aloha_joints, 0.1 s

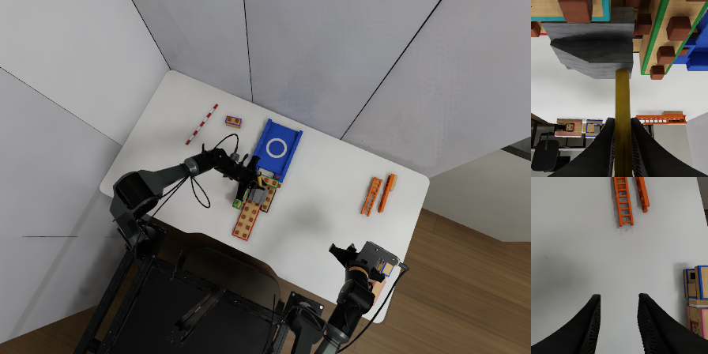R joints -13 56 -44 2 48 -5, 251 -353 235, 53 -7 -85, -12 -99 0, 28. L joints -27 112 -69 -60 43 -76, 331 2 124, 5 -70 -71, 100 5 1, 11. Camera 153 -96 1151, 20 10 -97, 42 -91 0
[-0.467, 1.953, -1.196, -1.055, 0.748, -1.321, 0.11, -0.228, 0.983, -0.765, 0.030, 0.839, -0.083, 0.28]

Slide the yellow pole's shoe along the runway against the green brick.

[-0.463, 1.958, -1.193, -1.060, 0.749, -1.314, 0.00, -0.228, 0.983, -0.765, 0.030, 0.839, -0.083, 0.28]
